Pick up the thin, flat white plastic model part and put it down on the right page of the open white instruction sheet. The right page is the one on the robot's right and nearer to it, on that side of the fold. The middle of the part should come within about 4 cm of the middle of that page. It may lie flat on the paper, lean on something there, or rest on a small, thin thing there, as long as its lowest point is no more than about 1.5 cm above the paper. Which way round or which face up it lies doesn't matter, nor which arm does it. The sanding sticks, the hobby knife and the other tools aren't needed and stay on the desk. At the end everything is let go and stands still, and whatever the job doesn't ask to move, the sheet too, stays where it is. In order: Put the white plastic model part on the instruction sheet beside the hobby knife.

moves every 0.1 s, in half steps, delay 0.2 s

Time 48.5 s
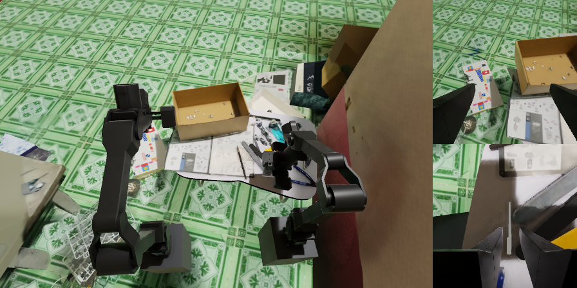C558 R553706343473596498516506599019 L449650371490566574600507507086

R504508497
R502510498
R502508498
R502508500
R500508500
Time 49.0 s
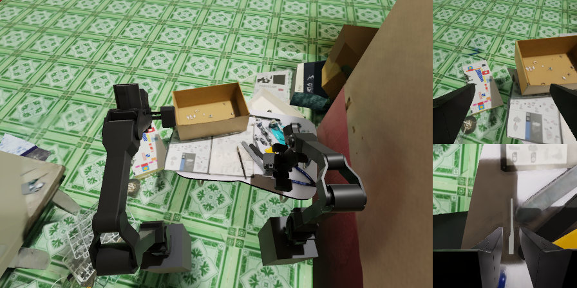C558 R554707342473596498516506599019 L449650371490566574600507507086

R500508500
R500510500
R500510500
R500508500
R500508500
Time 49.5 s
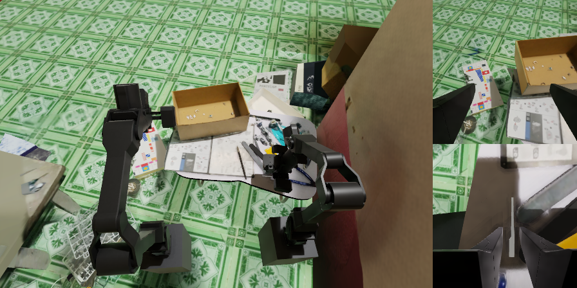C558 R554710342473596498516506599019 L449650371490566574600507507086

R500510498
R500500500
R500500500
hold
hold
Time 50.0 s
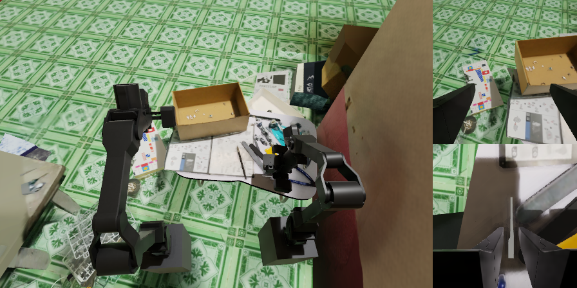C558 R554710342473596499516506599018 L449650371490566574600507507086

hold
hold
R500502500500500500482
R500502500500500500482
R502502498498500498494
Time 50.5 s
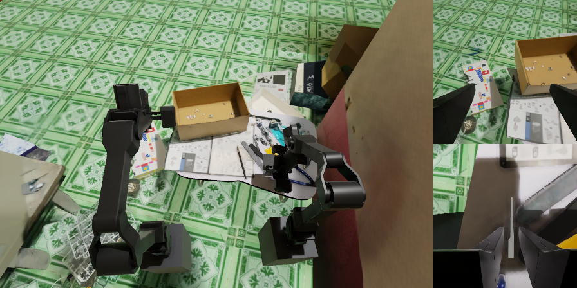C558 R554710343473596500516505599006 L449650371490566574600507507086

hold
hold
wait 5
R491480506
R482458512500502500498
R450448538502528500498
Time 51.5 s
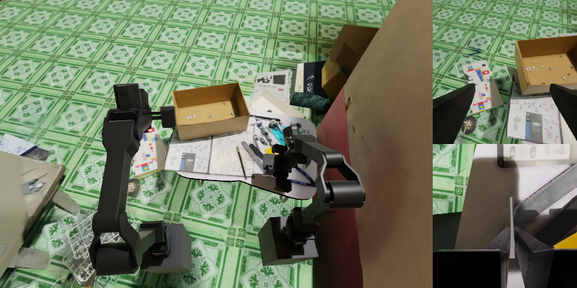C558 R554709342474596498515506599003 L449650371490566574600507507086

R420448560502552500498
R404464573502566500498
R402478576502566500498
R400492576502564502498
R398498576502564502498
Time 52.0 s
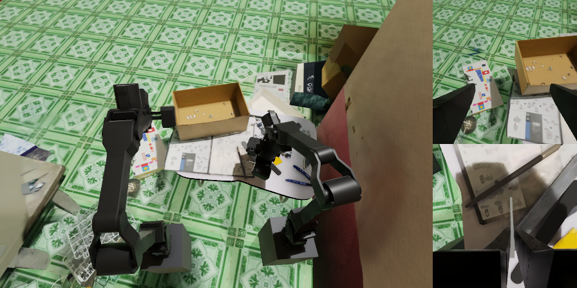C558 R535700356478597508553505585003 L449650371490566574600507507086

R409510568502560500498
R419516564502554500498
R445524545500540500498
R465524529502528502498
R486514513502514500498
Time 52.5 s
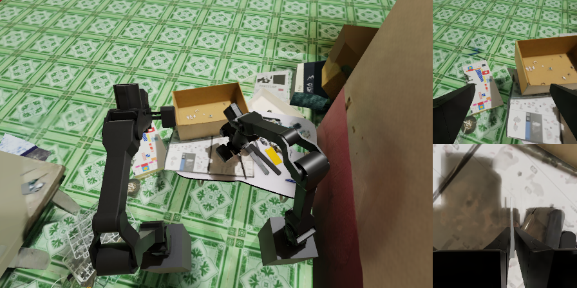C558 R515704372487597519586501551003 L449650371490566574600507507086

R493502507
R497496505
R498498502
hold
hold
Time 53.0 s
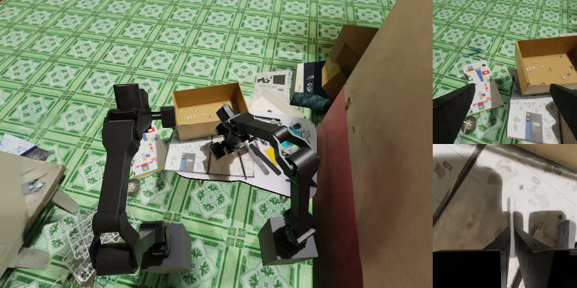C558 R513706374489597520589501546003 L449650371490566574600507507086

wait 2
R499500504
R498502509
R498504509498500502498
R499504506
R497504505
R499506504
R498510500
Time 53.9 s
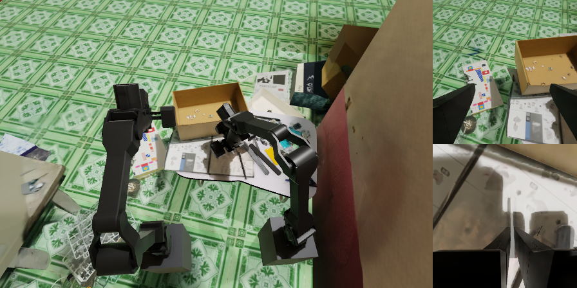C558 R513707376488597520589502546003 L449650371490566574600507507086

R500510500
R500510498
R500510500
R500512498
R500508498
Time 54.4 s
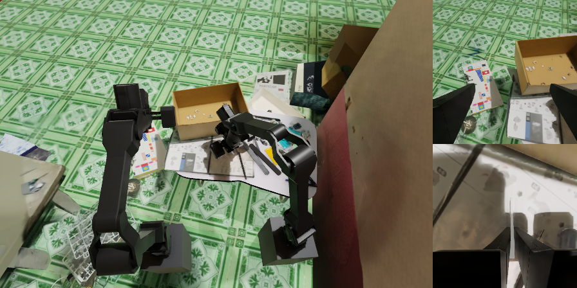C558 R512709376488597520589502546003 L449650371490566574600507507086

R500510498
R500500500
R500500500
R498500500
hold
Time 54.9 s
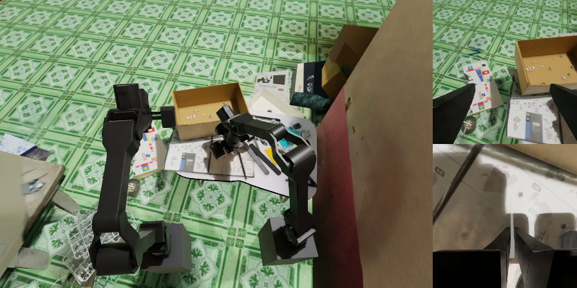C558 R512709376488597520589502546003 L449650371490566574600507507086

R500500498
R500498498
R500498498500500502514
R500498500502500500514
R502480498500500500516
R504458497
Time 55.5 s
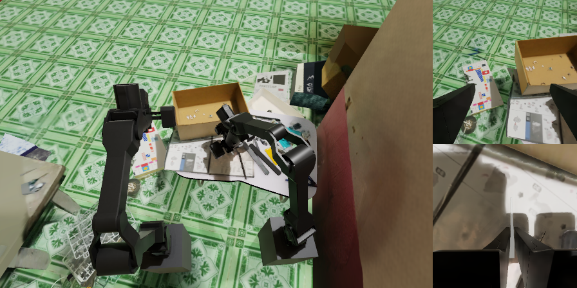C558 R512709376488597520589502546019 L449650371490566574600507507086

R508428488500500500508
R512410479500500500508
R517410470
R518422468
R512456479
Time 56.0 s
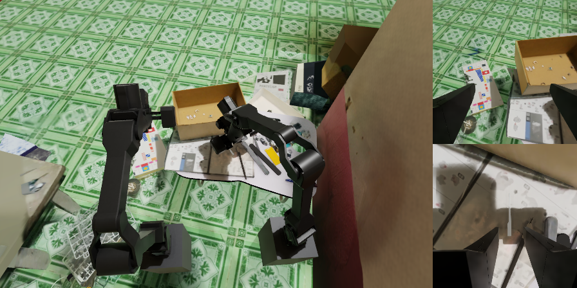C558 R514692373488597520589502546027 L449650371490566574600507507086

R505484493
hold
hold
hold
hold
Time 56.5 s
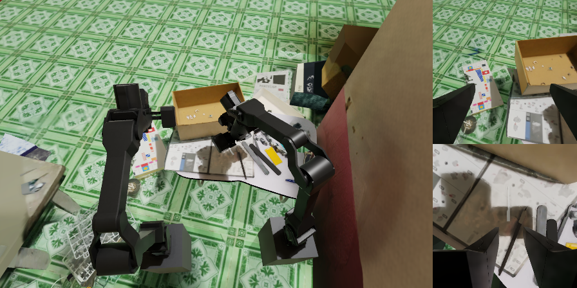C558 R515687370488597520589502546027 L449650371490566574600507507086

hold
hold
hold
hold
hold
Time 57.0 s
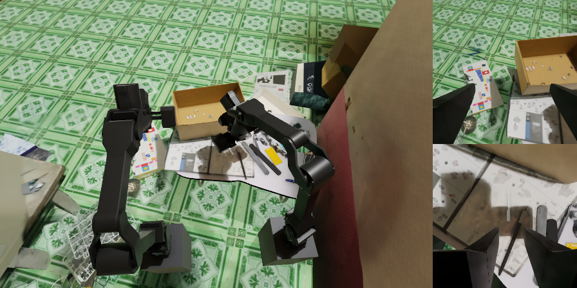C558 R515687370488597520589502546027 L449650371490566574600507507086

hold
hold
hold
hold
hold
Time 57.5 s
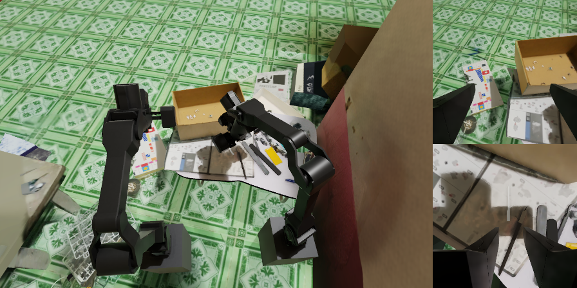C558 R515687370488597520589502546027 L449650371490566574600507507086

done
